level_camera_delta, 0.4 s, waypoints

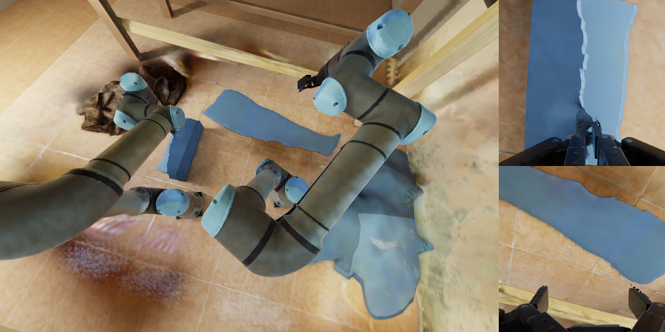R 271 439 479, -3 87 49, -99 2 -11, 88. L -392 727 444, 0 100 0, -99 0 12, 9. Camera 871, 5 95 31, 100 -6 0

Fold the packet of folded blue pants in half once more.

L416603505500498500491
